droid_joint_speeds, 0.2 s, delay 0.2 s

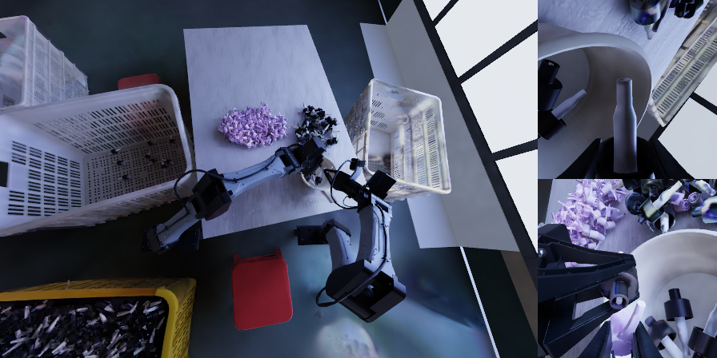R joints -35 53 27 -30 -54 -2, 245 -316 134, 73 47 -49, 5 -75 -66, 14. L joints -62 144 129 -26 8 -108, 293 -289 111, 23 -72 -66, 57 -45 69, 29. Camera 31 -11 745, 29 -10 -95, -3 -100 9

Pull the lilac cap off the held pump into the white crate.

[-0.11, 0.15, 0.34, -0.20, 0.24, 0.05, 1.00, 0.00, 0.00, 0.00, 0.00, 0.00, 0.00, 1.00]
